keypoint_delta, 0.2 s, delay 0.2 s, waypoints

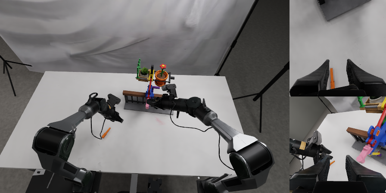R 30 659 433, -77 47 43, 64 59 49, 30. L -171 806 424, 17 96 22, 84 -3 -54, 33. Camera 910, 0 82 57, 100 0 0

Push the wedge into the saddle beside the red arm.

R499500501497498497503503501 L471545482458510453463508443
